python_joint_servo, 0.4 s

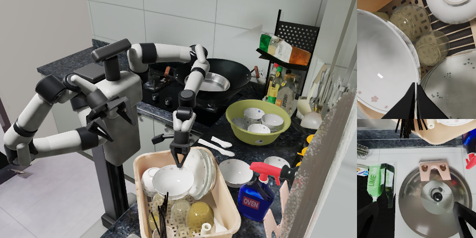R joints 52 95 134 -117 33 -66 -99, 322 -250 447, 78 2 -63, -1 100 2, 89. L joints -77 46 -77 -126 -15 4 -58, 394 -55 196, 15 -33 -93, -35 86 -36, 2. Torso joints 599. Base. Camera 852 -716 955, -47 68 -56, 82 57 0
right.servo_j([0.901, 1.652, 2.346, -2.048, 0.585, -1.155, -1.736])
right.gripper.move(0.089)
left.servo_j([-1.346, 0.797, -1.336, -2.202, -0.262, 0.078, -1.005])
left.gripper.move(0.002)
torso.move(0.599)
base.move(0.000, 0.000, 0.000)

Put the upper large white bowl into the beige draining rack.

left.servo_j([-1.315, 0.734, -1.364, -2.164, -0.299, 0.110, -0.994])
left.gripper.move(0.000)
